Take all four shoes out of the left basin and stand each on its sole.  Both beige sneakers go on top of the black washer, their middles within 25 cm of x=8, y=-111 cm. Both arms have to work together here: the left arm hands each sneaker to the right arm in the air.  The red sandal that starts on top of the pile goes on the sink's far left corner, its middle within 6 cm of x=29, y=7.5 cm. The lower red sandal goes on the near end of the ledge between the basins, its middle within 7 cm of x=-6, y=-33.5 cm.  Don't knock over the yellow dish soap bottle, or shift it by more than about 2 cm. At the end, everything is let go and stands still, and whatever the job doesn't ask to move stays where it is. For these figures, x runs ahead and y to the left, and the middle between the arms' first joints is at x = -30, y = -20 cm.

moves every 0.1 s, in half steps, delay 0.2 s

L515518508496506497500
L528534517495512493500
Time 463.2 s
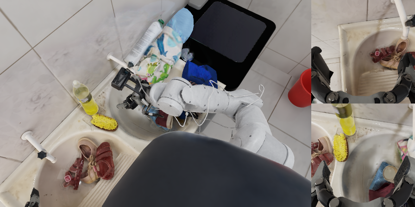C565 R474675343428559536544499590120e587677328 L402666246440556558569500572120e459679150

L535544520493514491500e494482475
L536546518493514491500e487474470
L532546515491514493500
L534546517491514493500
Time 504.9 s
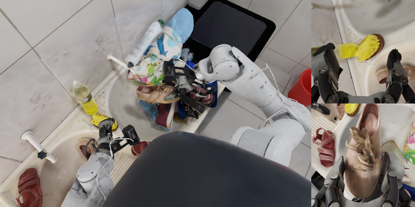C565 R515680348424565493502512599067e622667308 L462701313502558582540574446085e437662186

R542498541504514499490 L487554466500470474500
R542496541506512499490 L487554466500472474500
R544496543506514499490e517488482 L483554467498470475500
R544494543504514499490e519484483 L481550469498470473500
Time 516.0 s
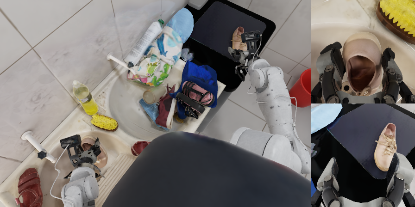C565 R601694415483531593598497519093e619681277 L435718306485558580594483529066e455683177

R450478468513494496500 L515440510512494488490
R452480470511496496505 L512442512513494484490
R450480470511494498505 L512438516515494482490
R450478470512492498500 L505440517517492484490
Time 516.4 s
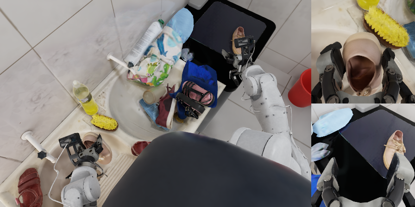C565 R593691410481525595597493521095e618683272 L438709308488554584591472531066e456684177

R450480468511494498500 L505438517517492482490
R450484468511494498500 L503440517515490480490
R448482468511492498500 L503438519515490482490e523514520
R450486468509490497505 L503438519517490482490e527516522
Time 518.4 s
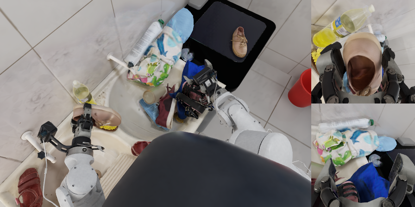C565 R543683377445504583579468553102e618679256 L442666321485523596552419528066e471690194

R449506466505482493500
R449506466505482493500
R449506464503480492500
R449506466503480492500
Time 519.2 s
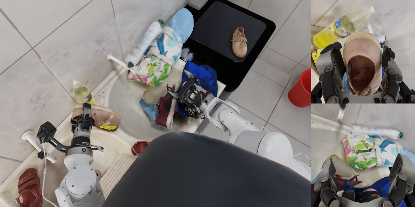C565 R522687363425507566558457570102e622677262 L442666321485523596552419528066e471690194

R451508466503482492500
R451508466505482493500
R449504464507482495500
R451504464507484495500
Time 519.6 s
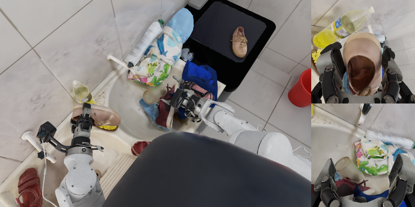C565 R513690356418510556545452575102e623677267 L442666321485523596552419528066e471690194

R451504464505484493500
R451502464507486493500
R449498464509486495500
R449498462509486495500
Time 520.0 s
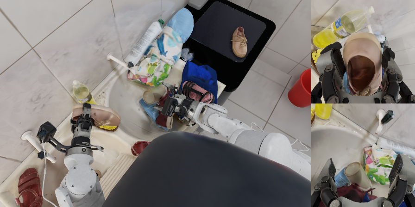C565 R502691348412512546533446577102e622679273 L442666321485523596552419528066e471690194

R451496462509488495500
R451494462511490498500
R452492460512490498500e489510531
R454490460512492498500e487510530
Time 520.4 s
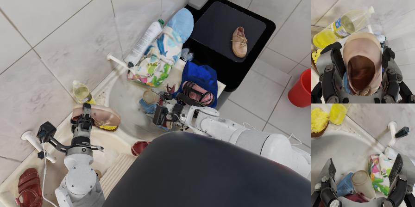C565 R492691340409512540525440576102e620681278 L442666321485523596552419528066e471690194

R454488458512494498500
R454484458514496500500
R454480458516498503500
R458476459518500503500
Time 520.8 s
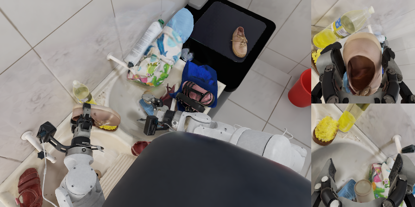C565 R484690333408511539522433571102e617684281 L442666321485523596552419528066e471690194

R458472457519502505500
R459466453523508508500
R457462451527512510500
R471476465515506508500
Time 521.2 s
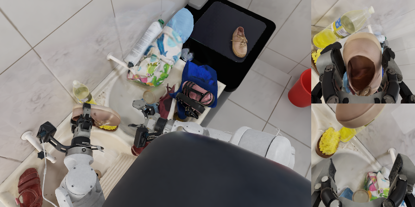C565 R476684324410500544528421555102e610689280 L442666321485523596552419528066e471690194

R474480470513506506500
R474474470519512507500
R471474465517510509500
R481486479510504504500e477512502
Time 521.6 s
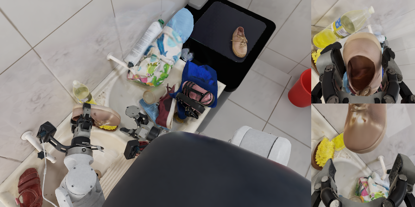C565 R470679317414489550535417542102e604693277 L442666321485523596552419528066e471690194

R484488485508504503500e483510507
R486484484512504504500
R485486481510504504500
R488488488508504503500
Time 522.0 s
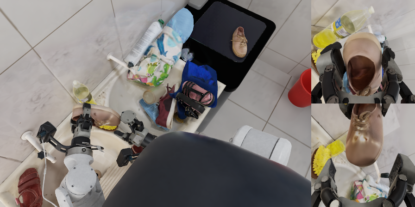C565 R468676314416484551538415536102e600695276 L442666321485523596552419528066e471690194

R489490490506504503500
R491492493506504503500
R491492491e487506516
R491492491506502501500e488504522
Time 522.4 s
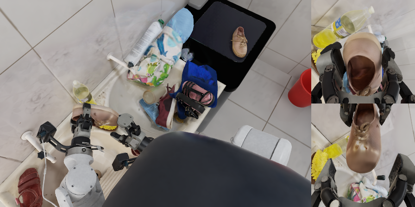C565 R466675311418480553541414531102e596697275 L442666321485523596552419528066e471690194

R491490491508502501500
R495494495
R498496500
Re498500514
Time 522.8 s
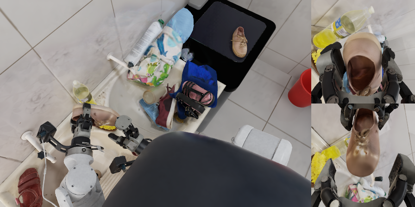C565 R465673310418478553541413527102e595697277 L442666321485523596552419528066e471690194

Re498500514
hold
hold
hold
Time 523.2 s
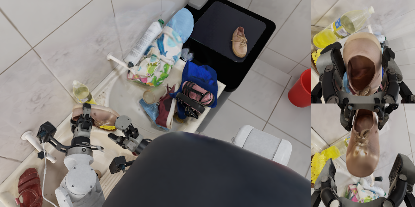C565 R465673310419478554542413527102e593698278 L442666321485523596552419528066e471690194

R482494509
R471492518500502502500
R470490522
R482496513e480504527
R486496512e483502532
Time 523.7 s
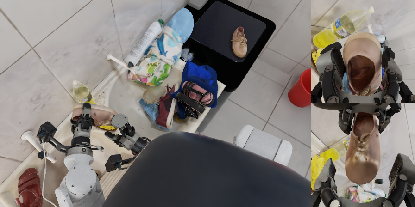C565 R460672313419477554543414527102e589699279 L442666321485523596552419528066e471690194

R484496510498500500500
R484496510
R487498508
R488500510
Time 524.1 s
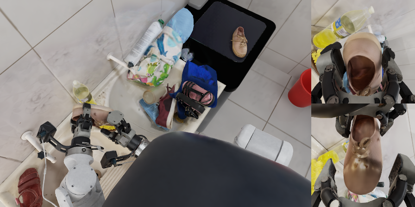C565 R457671314419478555543414528102e586700282 L442666321485523596552419528066e471690194

R490498511e486500524
R488496510e486500526
R489496504
R496500501500502500460
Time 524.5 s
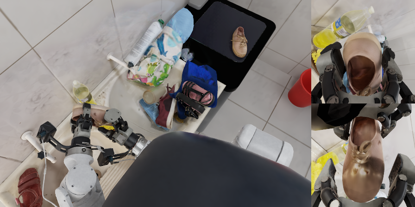C565 R455671316419478555543414528102e584700284 L442666321485523596552419528066e471690194

R500502500498502500460
R500502500500500500460
R500502500500500500460
R500502500500500500460
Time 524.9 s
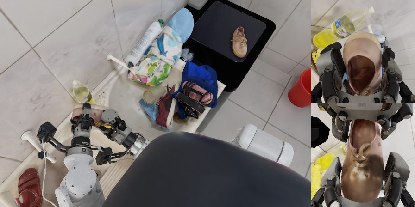C565 R454671316420478555543414528081e582700285 L442666321485523596552419528066e471690194

R500502500500500500460
hold
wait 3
L502500498500500500522
L503498494500500500522
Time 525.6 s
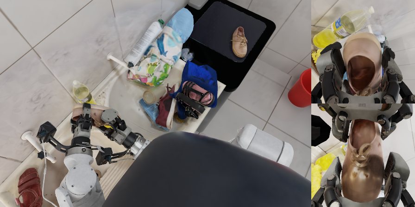C565 R454671316420477555543414528081e583700285 L442666321485523596552419528066e471690194

R523506498 L504494474500500500518
R545506495 L505496456
R553506508498502500490 L502496448
R553502523496504501490e551480526 L502494448
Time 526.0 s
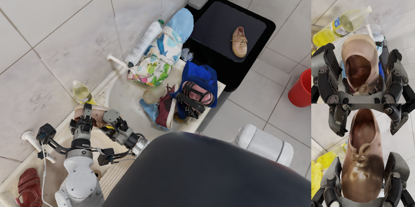C565 R460673316420478556543414529081e588699287 L443663315485522596552419527087e472691190

R549498536495504503490e544480531 L493498456500498500511
R542496539497502504490 L483500465500498500511
R542492541497504506490 L478504470498500500519
R542492541497504506490 L474504474498500500514
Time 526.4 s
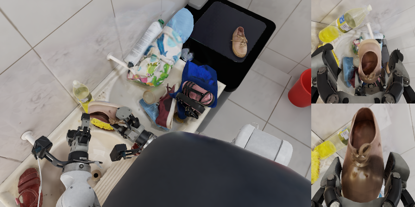C565 R469674323422479558545416531081e597695290 L441662307485522596552419527099e471692184

R542494541495504503490 L472504475498500500519
R542494543495504503490 L472504475500500500513
R542492541497504504490 L482504485500498502507
R542492541497504504490 L493508495
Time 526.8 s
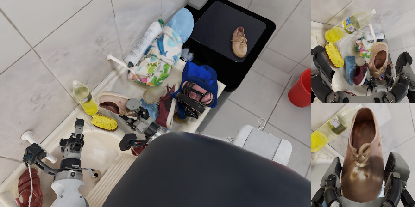C565 R476674331423480561548419533081e604691293 L437662303485522596552419526119e470692182

R542492541497504504490 L500506500
R542492541497504504490 L500506498
R542494541497504504490e532464527 L500506498
R540492541497504506490e532462527 L500506498
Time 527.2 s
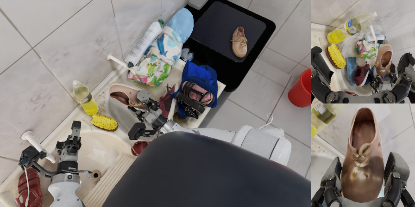C565 R486674340426481565551421535081e611684297 L436662302484522596552419527120e470692181

R538492540497504504490 L500504500
R540492541497504504490
R540492539497504504490
R540492539497502504490
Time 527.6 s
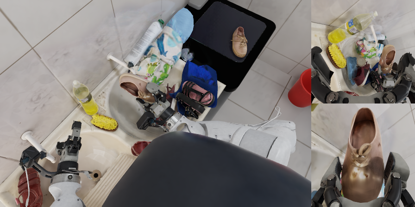C565 R493674348429482568554424536081e617678301 L436662302484522596552419527120e470692180

R540492539497502504490
R540492541497504504490
R540494541497504504490e524482479
R542494541497504504490e523486471
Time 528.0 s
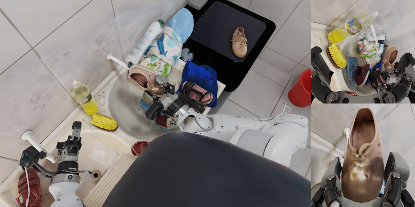C565 R502674357431483570557427538081e622671302 L436662302484522596552419527120e470692180

R546496544495506503490
R544496543496504501490
R542496541497504504490
R542496541497506504490e514494476
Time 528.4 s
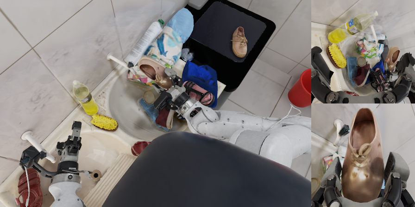C565 R510674365433484572559430539081e626668298 L436663302484522596552419527120e470692180

R542496543495506503490e512496474
R544494543497504504490
R544494543497504504490
R544496543497506504490
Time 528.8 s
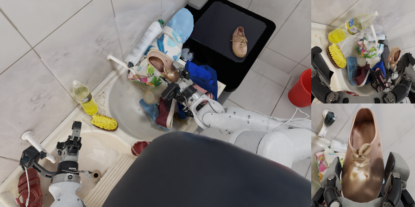C565 R518674373435485575562433540081e629666294 L436663302484522596552419527120e470692180

R544492543497506504490
R544494543495504503490
R544492543497504504490
R544494543498506502490
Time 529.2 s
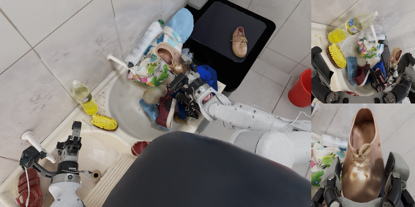C565 R526675382438487577565436542081e630664292 L436663302484522596552419527120e470692180

R544494543498506502490
R544492541497504504490
R544494543497504504490
R544494543497506504490
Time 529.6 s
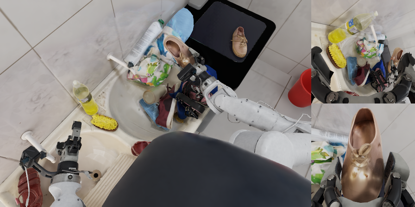C565 R535675391440489579567439542081e631664290 L436663302484522596552419527120e470692180

R544492543497506504490
R542490543497504504490
R542492543497504504490
R542490543497504504490
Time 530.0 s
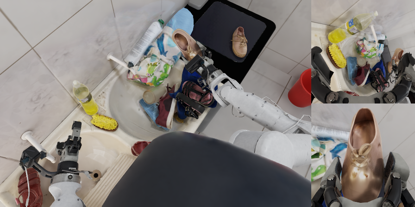C565 R543675399443491582569442542081e631664290 L436663302484522596552419527120e470692180

R542490543497506506490
R542490543497506506490
R540494543495506505490
R539494545495508505490
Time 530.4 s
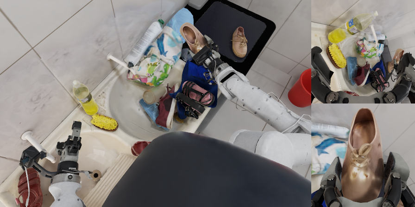C565 R552676408446493584573446542081e631664291 L436663302484522596552419527120e470692180

R537498546493510505490
R537500546491510507490
R535502546491510509490
R537504546491512509490
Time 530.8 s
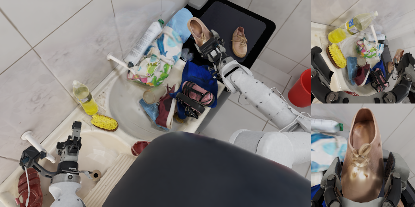C565 R559677417452498588577452541081e630665294 L436663302484522596552419527120e470692180

R533508546489514508490
R533508546487516508490
R529510545486518510490e480518521
R527514545486518512490e478520523
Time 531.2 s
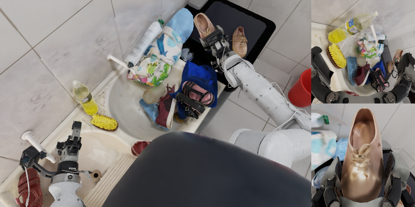C565 R567681426461504592584461537081e627666298 L436663302484522596552419527120e470692180

R525518545484518514490
R525518545482520513490
R521520544482522513490
R519522544482522513490
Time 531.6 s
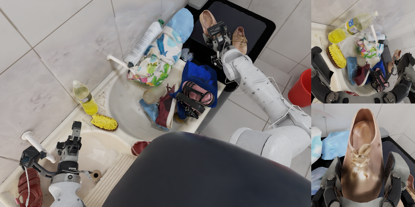C565 R574686435474515596592473529081e623669303 L436663302484522596552419527120e470692180

R517524543480522513490
R519524546480522513490
R517522545482522513490
R519524544482524513490
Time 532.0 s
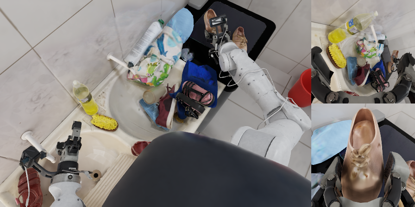C565 R578693444489528595598485516081e618669311 L436663302484522596552419527120e470692180

R508510528489514508490
R506506525491510509490
R512514528488514510490
R514512528489516508490
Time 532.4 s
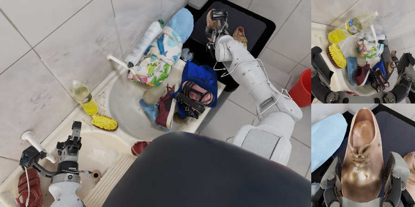C565 R581698450498539592600494505080e613668318 L436663302484522596552419527120e470692180

R505502517495508503490
R502500514495506503490
R506506515493508505490
R506502515495506505490
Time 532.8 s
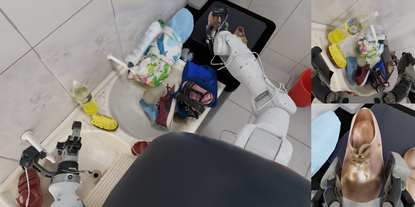C565 R584701453504545589600498497080e609667323 L436663302484522596552419527120e470692180

R504500513497506504490
R504502513495506503490
R502502512495504503490
R504500513497504504490
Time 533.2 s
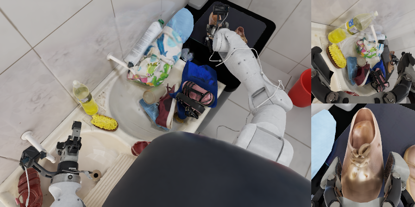C565 R585703456506550587600501492080e606666326 L436663302484522596552419527120e470692180

R503500509497504504490
R501496506
R499494504
R498494502
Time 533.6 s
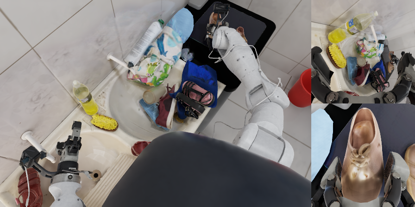C565 R586704457508552585599502490080e604666328 L436663302484522596552419527120e470692180

R498496502
R498496502
R498496502
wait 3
R506514511
R515530521
R523542522
R523544524
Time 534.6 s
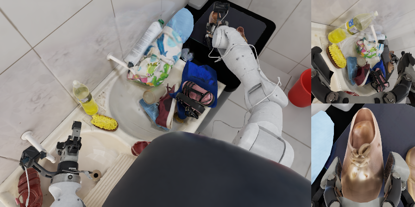C565 R587707460507551586600502491080e601666330 L436663302484522596552419527120e470692180

R521544524
R519544521
R512538512
R507532505
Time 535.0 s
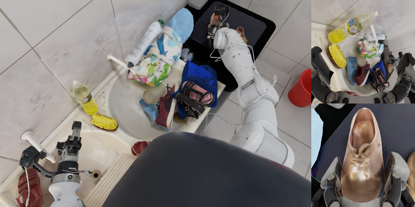C565 R591714465507551586600502491080e595666333 L436663302484522596552419527120e470692180

R504530503
R502532500
R500520498
R498510498
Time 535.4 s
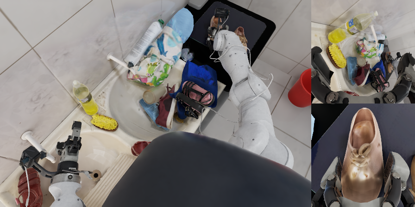C565 R592719466507551586599502490080e590666335 L436663302484522596552419527120e470692180

R499504496500500500521
R499502494500500500521
R498472475500500500518
R498442459
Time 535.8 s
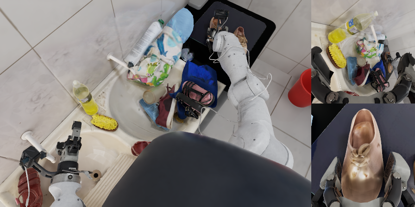C565 R591720466507551586599503490096e592666334 L436663302484522596552419527120e470692180

R497426455
R495428455
R492428462498498498519
R489426470498500498519
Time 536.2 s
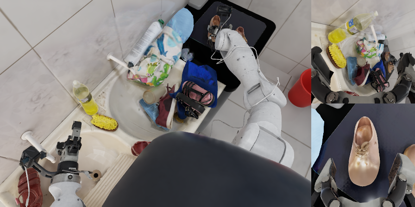C565 R590704456508551586599503489104e605665327 L436663302484522596552419527120e470692180

R493456483500500500512
R497488493
R505510497
R503508496
